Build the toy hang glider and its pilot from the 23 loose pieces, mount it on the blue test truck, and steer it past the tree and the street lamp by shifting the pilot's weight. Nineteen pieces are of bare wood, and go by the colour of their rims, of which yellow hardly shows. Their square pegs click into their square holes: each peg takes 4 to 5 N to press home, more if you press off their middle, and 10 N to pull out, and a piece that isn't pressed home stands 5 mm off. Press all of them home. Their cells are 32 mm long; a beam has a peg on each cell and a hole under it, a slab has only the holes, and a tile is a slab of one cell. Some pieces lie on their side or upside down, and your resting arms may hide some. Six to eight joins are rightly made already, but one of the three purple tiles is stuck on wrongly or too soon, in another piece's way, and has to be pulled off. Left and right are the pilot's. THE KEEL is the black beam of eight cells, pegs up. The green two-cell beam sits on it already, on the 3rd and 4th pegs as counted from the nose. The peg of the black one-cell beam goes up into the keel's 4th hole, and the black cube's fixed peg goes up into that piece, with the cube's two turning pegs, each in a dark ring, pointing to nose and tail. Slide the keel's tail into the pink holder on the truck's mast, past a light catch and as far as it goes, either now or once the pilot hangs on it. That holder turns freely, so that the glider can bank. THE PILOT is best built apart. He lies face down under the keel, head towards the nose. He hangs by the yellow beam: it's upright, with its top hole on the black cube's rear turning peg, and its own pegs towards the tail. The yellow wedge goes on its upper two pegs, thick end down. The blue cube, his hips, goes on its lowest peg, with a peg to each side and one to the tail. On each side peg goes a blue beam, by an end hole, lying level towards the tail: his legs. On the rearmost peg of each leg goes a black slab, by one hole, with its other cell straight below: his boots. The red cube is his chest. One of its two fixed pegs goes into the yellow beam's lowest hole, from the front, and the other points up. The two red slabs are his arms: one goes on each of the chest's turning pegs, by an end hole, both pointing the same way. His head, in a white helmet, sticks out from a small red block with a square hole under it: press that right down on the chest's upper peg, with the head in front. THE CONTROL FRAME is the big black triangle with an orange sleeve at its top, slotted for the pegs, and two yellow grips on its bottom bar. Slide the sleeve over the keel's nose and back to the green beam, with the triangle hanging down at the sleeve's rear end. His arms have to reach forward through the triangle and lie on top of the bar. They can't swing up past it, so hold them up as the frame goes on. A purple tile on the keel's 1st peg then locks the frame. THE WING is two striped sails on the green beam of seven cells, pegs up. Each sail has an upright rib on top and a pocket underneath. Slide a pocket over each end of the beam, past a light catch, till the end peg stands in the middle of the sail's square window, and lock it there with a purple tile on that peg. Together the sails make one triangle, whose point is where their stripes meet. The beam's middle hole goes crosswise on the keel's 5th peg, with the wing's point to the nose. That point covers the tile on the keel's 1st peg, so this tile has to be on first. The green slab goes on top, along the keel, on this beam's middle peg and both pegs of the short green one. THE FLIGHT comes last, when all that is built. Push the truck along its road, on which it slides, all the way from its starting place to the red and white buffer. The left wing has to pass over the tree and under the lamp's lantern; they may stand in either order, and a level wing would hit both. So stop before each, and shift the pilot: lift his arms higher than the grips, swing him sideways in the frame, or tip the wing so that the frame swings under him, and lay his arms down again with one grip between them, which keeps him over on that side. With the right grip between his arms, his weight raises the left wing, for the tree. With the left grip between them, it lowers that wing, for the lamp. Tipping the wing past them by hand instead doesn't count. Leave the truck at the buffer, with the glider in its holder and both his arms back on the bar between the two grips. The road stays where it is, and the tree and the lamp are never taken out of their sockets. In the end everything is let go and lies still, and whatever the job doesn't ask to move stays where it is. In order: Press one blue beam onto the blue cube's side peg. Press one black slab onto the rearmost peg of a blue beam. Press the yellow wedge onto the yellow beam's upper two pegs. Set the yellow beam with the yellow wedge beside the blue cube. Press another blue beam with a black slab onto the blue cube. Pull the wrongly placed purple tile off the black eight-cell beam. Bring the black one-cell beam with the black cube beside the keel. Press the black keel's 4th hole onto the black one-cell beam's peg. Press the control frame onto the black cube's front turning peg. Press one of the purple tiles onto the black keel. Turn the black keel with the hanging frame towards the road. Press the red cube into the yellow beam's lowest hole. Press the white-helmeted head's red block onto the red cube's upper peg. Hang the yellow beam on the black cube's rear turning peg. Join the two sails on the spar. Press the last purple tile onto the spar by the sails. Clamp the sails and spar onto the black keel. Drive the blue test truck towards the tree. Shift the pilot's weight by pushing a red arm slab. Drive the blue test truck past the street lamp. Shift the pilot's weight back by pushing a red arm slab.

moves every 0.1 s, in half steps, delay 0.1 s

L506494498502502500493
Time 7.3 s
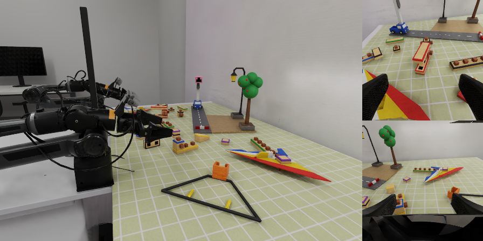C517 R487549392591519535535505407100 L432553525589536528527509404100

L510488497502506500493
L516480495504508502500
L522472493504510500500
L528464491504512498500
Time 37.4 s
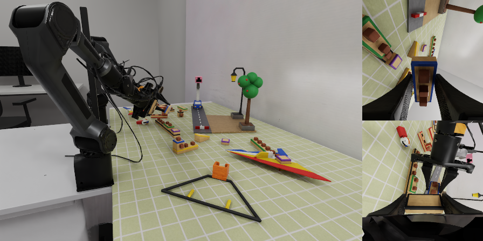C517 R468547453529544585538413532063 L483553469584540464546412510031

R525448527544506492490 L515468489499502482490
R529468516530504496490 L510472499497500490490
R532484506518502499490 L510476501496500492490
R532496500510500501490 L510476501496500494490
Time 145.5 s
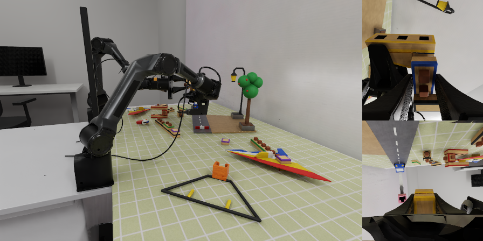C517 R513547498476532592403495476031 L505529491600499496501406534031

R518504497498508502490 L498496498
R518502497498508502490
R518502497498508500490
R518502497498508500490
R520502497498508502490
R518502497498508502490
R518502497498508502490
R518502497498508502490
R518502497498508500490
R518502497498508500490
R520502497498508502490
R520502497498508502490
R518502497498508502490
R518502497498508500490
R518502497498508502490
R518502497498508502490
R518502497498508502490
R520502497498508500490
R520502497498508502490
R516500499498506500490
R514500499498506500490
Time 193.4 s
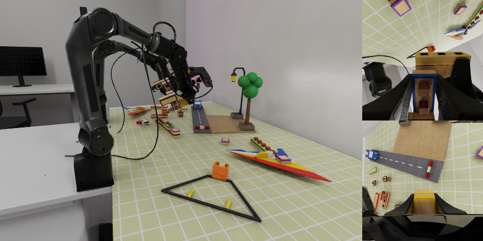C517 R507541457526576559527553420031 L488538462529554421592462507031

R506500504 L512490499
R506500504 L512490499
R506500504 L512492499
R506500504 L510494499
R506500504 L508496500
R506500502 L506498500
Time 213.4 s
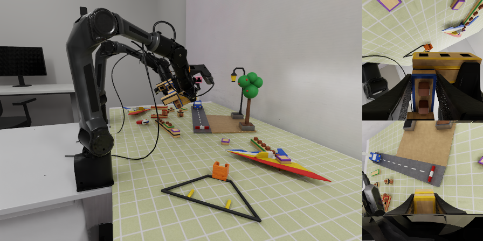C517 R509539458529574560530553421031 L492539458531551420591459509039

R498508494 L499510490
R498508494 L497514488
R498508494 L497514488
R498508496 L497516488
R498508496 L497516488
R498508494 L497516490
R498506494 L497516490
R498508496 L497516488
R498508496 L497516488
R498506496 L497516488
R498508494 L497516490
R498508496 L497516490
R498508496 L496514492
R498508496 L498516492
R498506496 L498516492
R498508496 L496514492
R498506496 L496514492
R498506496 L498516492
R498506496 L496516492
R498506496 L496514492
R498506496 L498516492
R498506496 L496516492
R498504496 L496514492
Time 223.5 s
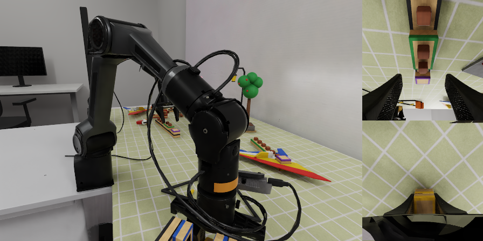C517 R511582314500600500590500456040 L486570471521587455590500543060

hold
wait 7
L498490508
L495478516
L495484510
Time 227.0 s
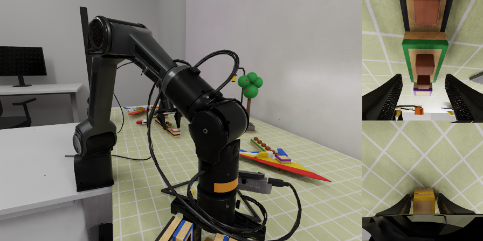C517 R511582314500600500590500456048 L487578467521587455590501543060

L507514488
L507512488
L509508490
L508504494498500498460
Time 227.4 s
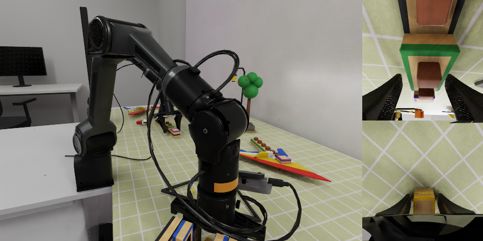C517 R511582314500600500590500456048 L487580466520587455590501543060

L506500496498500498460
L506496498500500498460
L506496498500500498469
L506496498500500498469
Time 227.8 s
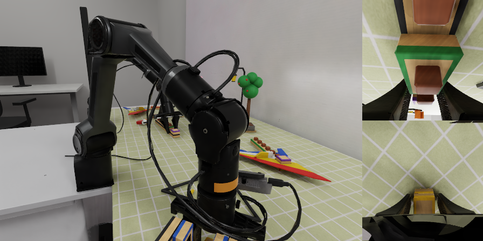C517 R511582314500600500590500456048 L488581465520587455590501543031

L506496498500500498469
L506496498
L506496498
L506496500
L504496498
L504496498
L504496498
L504496498
L504496498
L504496500
L504496500
L504496500
L504496500
L504496500
L504498500
L504498500
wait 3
R500474500 L502472500500502498490
R498446498 L502446500502502496490
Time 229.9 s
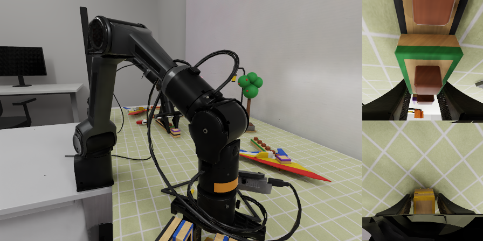C517 R511582314500600500590500456048 L488581465521587455590501544031

R501428520494498496500 L516434499509504480490
R502424544490494491500 L526430497514506465490
R500442584483488481500 L538442496519510451490
R498464616479482475500 L548452498521510443490
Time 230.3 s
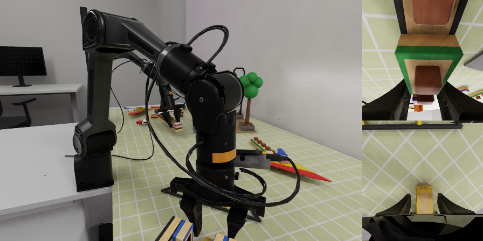C517 R511571318504600497591495459048 L492572465530586458590488541031

R501474632474476463500 L550462501523510441490
R507476639472472455500 L550464501525512441490
R509474641477466445500 L552462501527512439490
R509472643481462441500 L552460501527512439490
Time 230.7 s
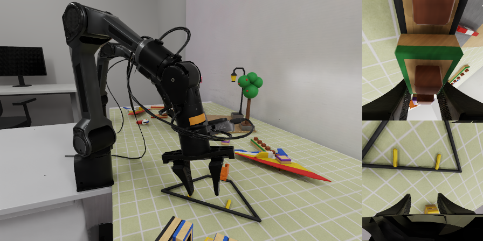C517 R510567341524596486593473475048 L500567464554577466584456534031

R511470641489458437500 L554456501527512437490
R511468643495458436500 L554454501527512437490
R511466645503456438500 L554456501527510439490
R508464651511454438500 L552462501527510443490
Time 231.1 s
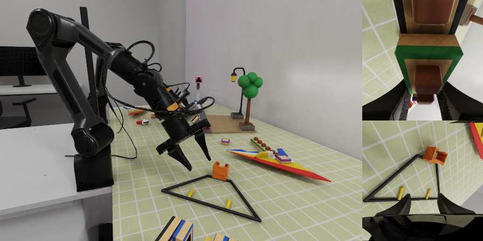C517 R510564366557582491582443501048 L510560463575559471566428521031

R506462653519450445500 L546468500525508449490
R506460655523450449500 L540470498524506453490
R504460656528452457500 L532474498520506459490
R502460656534452464500 L526474497518506463490
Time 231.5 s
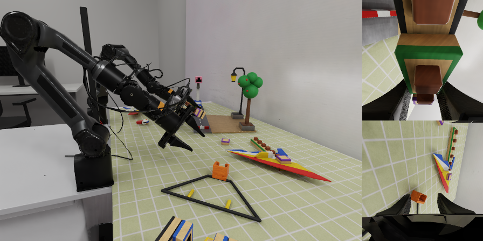C517 R510560391576562517560422517048 L518556462587541474544411510031

R500460658536454472500 L516480501513504475490
R498464660535454476500 L508486500509502484490
R496466656537458482500 L502492502506502492490
R498462652539462484500 L500494500504502496490
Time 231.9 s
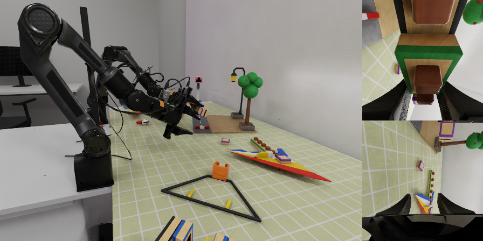C517 R509556417576545547543411517048 L520554462591532474534406505031

R503460640537468486500 L500494502
R507462629535474488500 L500494502
R517474601526484491500 L500494502
R526484579520490493500 L500494502
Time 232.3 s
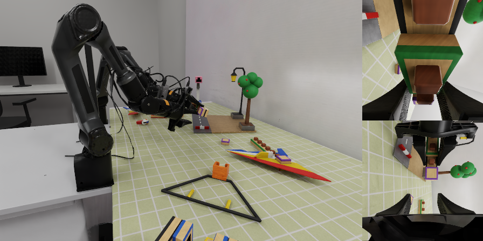C517 R509552439567531567535407509048 L520554462591532474534406505031

R522488547512496497500 L500494502
R517490523510500499500 L500496502
R509490511508502500500 L500496502
R508490506506502500500 L500496502
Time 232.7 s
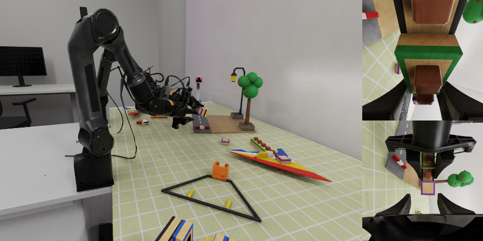C517 R511552446565527571533406506048 L520554462591532474534406504031

R508490504506502498500 L500496502
R508490504506502498500 L500496502
R508490504506502500500 L500496502
R508490504 L500496502
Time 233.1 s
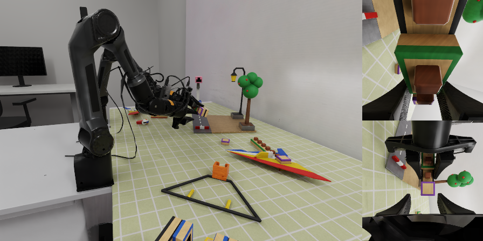C517 R511552446565527571533406506048 L520554462591531474533406504031

R508490504
R506492502
R506492502
R506492502
R506492502
R508492502
R506492502
R506492502
R506492502
R506492502
R506492502
R506492502
R506492502
R506492502
R506492502
R506494502
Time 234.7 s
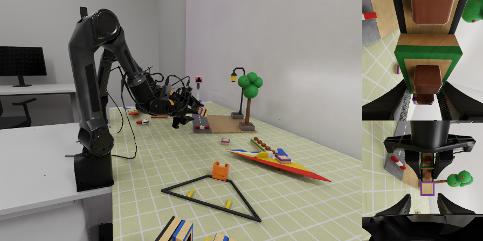C517 R512551446565526571533406504048 L520553462591531474533406503031

R504496502
hold
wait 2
R514500507
R523500513502502498500
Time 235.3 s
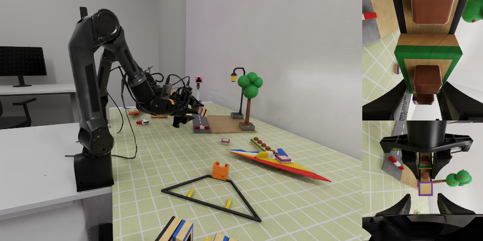C517 R512551447566526571533406503048 L520553462591531474533406503031

R519500513
R517500515
R517502515
R517502515
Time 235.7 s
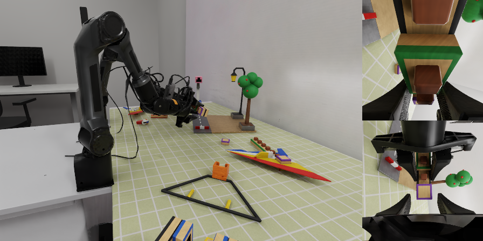C517 R515551449566525571533406502048 L520553462591531474533406503031

R511504511
R509504511
R511506511
R511506513
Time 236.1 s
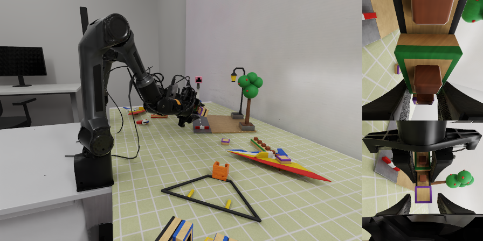C517 R518551451567524570533406501048 L520553462591531474533406503031

R511506513
R508502508498498498460
R504500504498498498460
R500500502498498498467
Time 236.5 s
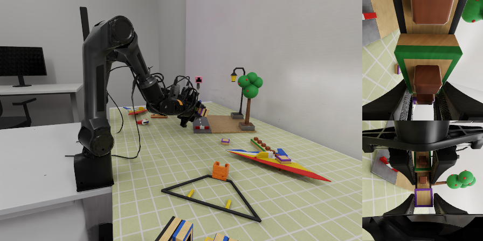C517 R519552453567525570533406501032 L520553462591531474533406503031

R498500502500498498471
R498500502500498498471
R498500502500498500471
hold
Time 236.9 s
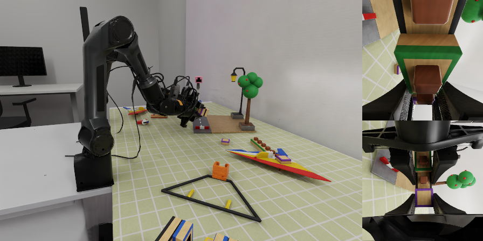C517 R519552453567524570533406501031 L520553462591531474533406503031

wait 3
R492494506500496498490 L505504512500496500490
R486490507502494496490 L509506522500494502490
R479486511502494496490 L513510529498492502490
R475484511502492496490 L516512537500490502490
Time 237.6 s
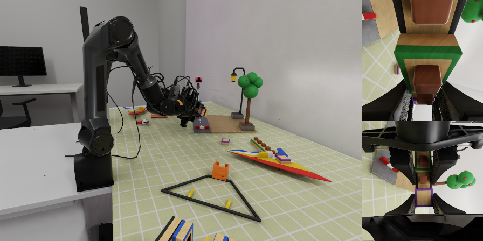C517 R519552453567524571533406501031 L520553462591531474533406503031

R477484511502492496490 L514512537500490502490
R471482513502492494490 L518514543500488502490
R467482514502490494490 L519518549498486504490
R465480516502488494490 L521520553498486504490
R465482516502488494490 L521520553498486504490
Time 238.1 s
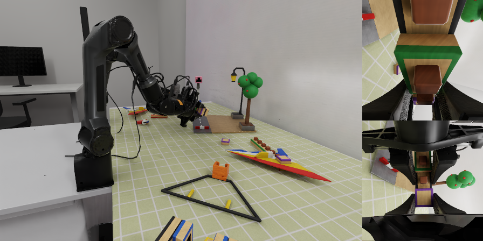C517 R519552453567524570533406501031 L520553462592530474532405502031

R461480518502488492490 L521522559498484504490
R459478520502486492490 L523524565498482506490
R455478522502486492490 L524526569498480506490
R453476522504484492490 L526528571496480506490
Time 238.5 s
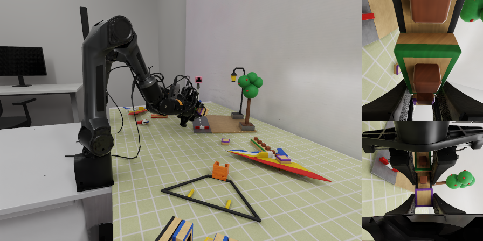C517 R518551453566524571533406501031 L521553463592531475532405502031

R465480516502488492490 L521526561496484506490
R486492503500496496490 L511516523498494502490
R492498498 L504510504
R496498496 L504510500
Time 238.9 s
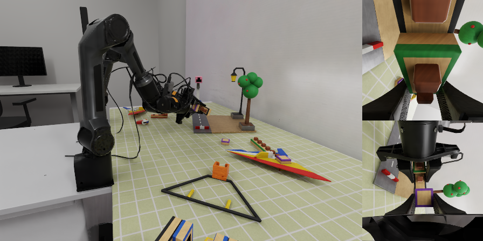C517 R513549457562521576530405501031 L524555472593532482534406507031

R496498496 L502510500
R494498498 L502510500
R496498496 L502510500
R496498496 L502510498
R496498496 L502510498
R496500496 L502510498
R496498496 L502510500
R496500496 L502510500
R496500496 L502510500
R496500496 L502510500
R496500496 L502510500
R496500496 L502510498
R496498496 L502508498
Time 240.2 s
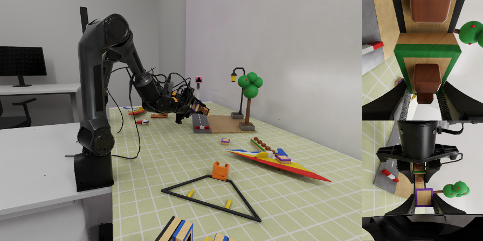C517 R513549457562521576530405502031 L524556472593532482534406507031

R498498498 L502506498
L502506500
L502504500
L502504500
L502504500
L502506500
L502504498
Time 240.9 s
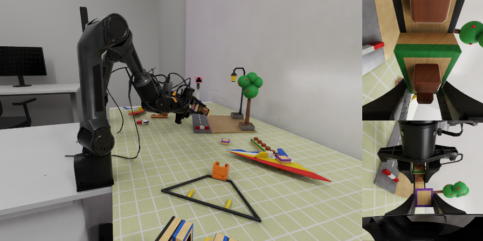C517 R513549456562521576530405502031 L524556472593532482534406507031

L502504498
R519498481500506500490 L502504498
R536500462500514500490 L502504500
R555500439500522500490 L487508489493500512490
R566500425500526500490 L473512479487502523490
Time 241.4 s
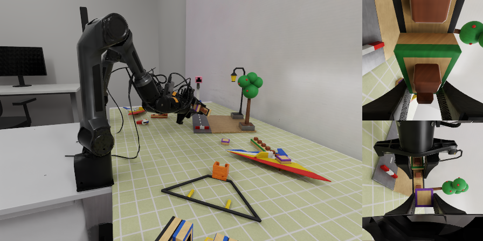C517 R515548453565521573530404501031 L524556472593532482534406507031

R568498423500526500490 L456520470480502539490
R564498427500526500490 L442524463473502549490
R553498439500520500490 L434530459471502557490
R547498448500518500490 L428532454469502558490
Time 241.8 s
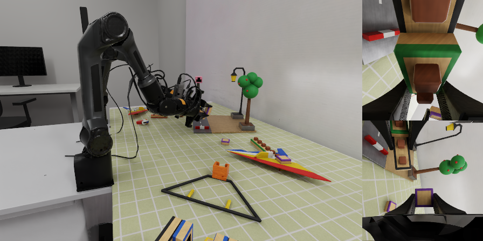C517 R526549441575521563529404497031 L517559468585547478551415515031

R530498467500512500490 L426530452469502560490
R517498487 L426524450471500561490
R510500497 L426522450473500563490
R508498496 L426524452473498565490
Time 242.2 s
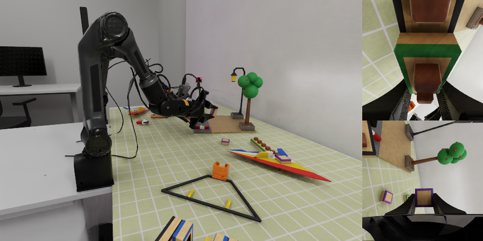C517 R530548436578521558529404495031 L506565462566568469575439526031

R508498498 L426524454477500565490
R508498498 L426524454477500565490
R508500498 L428530458481500565490
R508500498 L428538460483500565490
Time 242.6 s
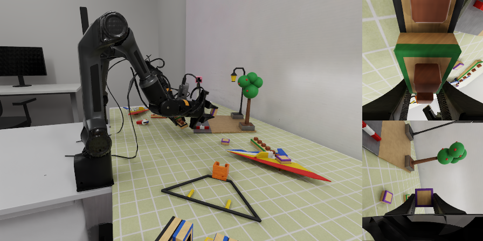C517 R530548436578521558529404495031 L496568455542582460590469532031

R508498498 L442546467487500553490
R508498498 L453552476490500542490
R508498498 L471548484495498526490
R508500498 L482540491495498516490
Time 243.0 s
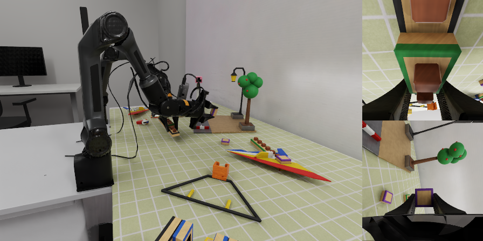C517 R530548436578521558529404495031 L488575450521587455594494533031

R508500498 L488534493497500510490
R506500498 L488534493498500508490
R506500498 L488528495498500508490
R506502498 L488520497498500508490
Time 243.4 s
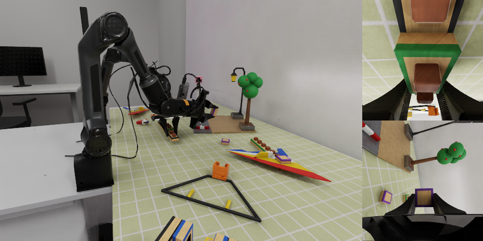C517 R530548437579521558529404495031 L488579450519587455595497532031

R506502498 L488512497498500508490
R506502498 L488510497498498506490
R506502498 L488510497498498506490
R506502498 L488510497498498508490
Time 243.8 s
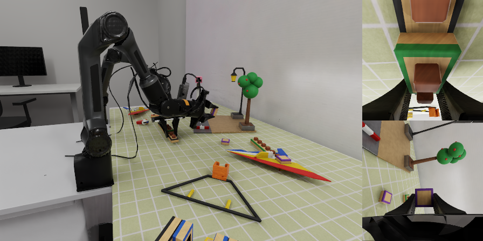C517 R530548436579520558529404495031 L488580450518587454595497532031

R506502498 L488508497500498508490
R504502498 L488508497500500508490
R502504498 L488508497500500508490
R502504500 L490506499500500508490
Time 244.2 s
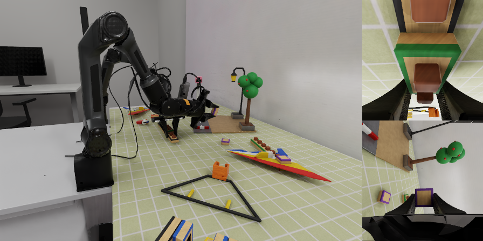C517 R531548436579520558528404494031 L488580450519587454595497532031

R500504500 L488506499498500508490
R500506500 L488506497498498506490
R500506500 L488506497498500506490
R500506500 L488506497498500508490
R500504500 L488506497498498508490
R500504500 L488506495500498508490
R500504500 L488506495500498508490
L488506497498498508490
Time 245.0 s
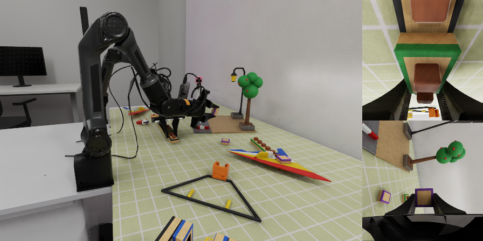C517 R531548436579520558528404494031 L488580450519587454595497532031

R500504500 L490506497498500506490
R500504500 L490506497498500506490
L488506497498500508490
L488506497498500508490
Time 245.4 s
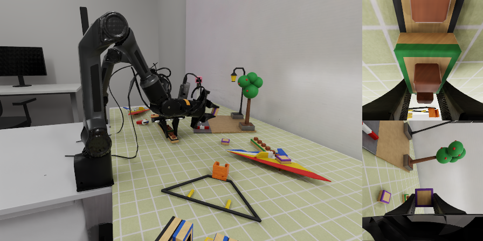C517 R531548436579520558529404495031 L488580450519587454595497532031

L488506497500500508490
L488506495500500508490
L488506497498498508490
L488506497498498508517
L490506497498500506517
L488506497498500508514
